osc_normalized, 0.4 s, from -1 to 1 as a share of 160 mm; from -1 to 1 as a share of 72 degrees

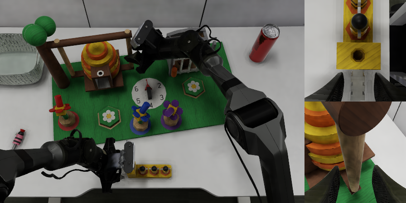R 500 63 131, 28 76 -58, 94 -34 0, 37. L 168 85 33, -1 -33 -95, -100 -1 1, 33. Camera -1 -8 889, 41 1 -91, 2 -100 0

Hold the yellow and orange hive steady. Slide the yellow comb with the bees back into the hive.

[0.001, 0.001, 0.000, 0.002, 0.006, -0.011, 1.00, 0.000, -0.003, 0.001, -0.003, 0.000, -0.002, 1.00]
